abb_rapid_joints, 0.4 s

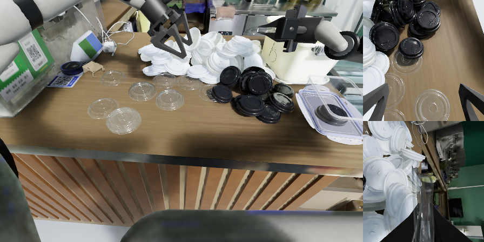R joints -62 67 -55 -96 3 -28 -9, 601 -162 192, 66 72 -21, 33 -2 94, 10. L joints -71 43 -45 -88 31 22 -86, 536 54 169, -17 -66 -73, -98 21 4, 83. Torso joints 697. Base. Camera 64 62 373, 70 0 -72, 1 -100 1
T_ROB_R: MoveAbsJ [-61.8,67.0,-55.2,-96.2,3.1,-27.7,-9.2], vmax, fine, tool0;
T_ROB_R: g_MoveTo 9.6;
T_ROB_L: MoveAbsJ [-71.0,43.0,-45.1,-87.9,31.4,22.0,-85.6], vmax, fine, tool0;
T_ROB_L: g_MoveTo 83.2;
Set_torso [697.2];
Set_base [0.0,0.0,0.0];

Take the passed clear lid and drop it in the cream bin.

T_ROB_R: MoveAbsJ [-63.7,69.1,-55.6,-96.2,12.4,-20.4,-13.4], vmax, fine, tool0;
T_ROB_R: g_MoveTo 7.9;
T_ROB_L: MoveAbsJ [-70.5,53.4,-47.0,-94.2,32.3,17.4,-85.9], vmax, fine, tool0;
T_ROB_L: g_MoveTo 83.0;
